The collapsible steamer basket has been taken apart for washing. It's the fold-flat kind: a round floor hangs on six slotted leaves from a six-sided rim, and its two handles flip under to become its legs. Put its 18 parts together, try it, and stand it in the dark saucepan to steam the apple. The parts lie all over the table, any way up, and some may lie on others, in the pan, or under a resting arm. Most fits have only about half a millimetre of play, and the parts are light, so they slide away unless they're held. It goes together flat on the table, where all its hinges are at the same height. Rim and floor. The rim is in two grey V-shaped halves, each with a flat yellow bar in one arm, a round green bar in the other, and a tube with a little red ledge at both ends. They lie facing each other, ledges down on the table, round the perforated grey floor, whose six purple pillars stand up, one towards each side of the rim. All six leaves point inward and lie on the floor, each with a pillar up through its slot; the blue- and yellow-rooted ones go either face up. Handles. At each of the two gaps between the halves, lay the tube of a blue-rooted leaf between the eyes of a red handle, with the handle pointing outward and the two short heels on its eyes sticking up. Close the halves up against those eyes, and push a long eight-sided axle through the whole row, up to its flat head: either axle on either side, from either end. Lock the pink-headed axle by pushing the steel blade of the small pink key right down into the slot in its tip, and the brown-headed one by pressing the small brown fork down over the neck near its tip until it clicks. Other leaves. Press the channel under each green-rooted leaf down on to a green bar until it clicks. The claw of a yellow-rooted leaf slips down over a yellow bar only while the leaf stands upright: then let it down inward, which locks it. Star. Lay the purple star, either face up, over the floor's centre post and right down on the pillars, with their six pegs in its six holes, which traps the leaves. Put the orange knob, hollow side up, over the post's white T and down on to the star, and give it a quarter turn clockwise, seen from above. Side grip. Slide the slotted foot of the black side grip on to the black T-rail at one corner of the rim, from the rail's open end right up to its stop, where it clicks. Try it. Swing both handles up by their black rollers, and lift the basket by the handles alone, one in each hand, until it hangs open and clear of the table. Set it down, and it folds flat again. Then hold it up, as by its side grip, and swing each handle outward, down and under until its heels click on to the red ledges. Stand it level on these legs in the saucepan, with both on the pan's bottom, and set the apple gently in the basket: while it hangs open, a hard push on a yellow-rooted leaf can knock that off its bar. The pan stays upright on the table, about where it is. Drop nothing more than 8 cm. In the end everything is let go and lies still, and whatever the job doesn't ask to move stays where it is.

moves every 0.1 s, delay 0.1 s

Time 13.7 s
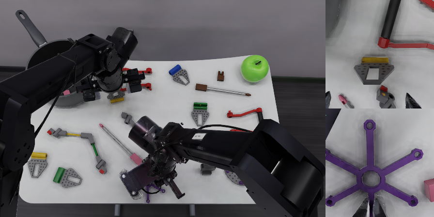C565 R497709296485598490445500584007 L468694351496599516597500525072

R499500497499499500511
R500500498
R500500498
R500500498
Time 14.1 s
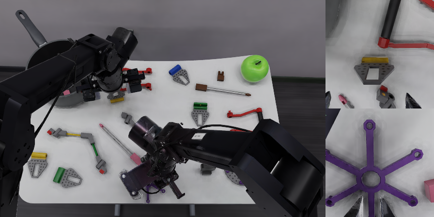C565 R497710296485598490445500583018 L468694351496599516597500525072

R500500497
R500499497
R500500498
R500500498
R500499498
R500499498
R500500498
R499499498
R499499498
R500500498
R500500498
R500500498
R500500498
R500500498
R500500498
R500500498
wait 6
L500508504
L500514508501499500500
L500518510
